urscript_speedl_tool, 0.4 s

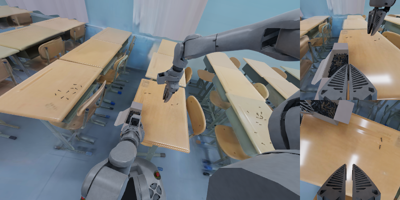R 193 524 519, 0 100 0, -17 0 98, 21. L 23 558 344, 14 60 79, 98 0 -18, 2. Base. Head -18 48. Camera 613, 12 72 68, 99 -17 0

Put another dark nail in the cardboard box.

speedl(in_tool([-0.172, 0.055, 0.070, 0.00, 0.02, 0.00]), a=5) # right
rq_move(209) # right
speedl(in_tool([0.000, 0.000, 0.000, 0.00, 0.00, 0.00]), a=5) # left
rq_move(255) # left
set_base([0.000, 0.000, 0.000])
set_head([0.00, 0.00])
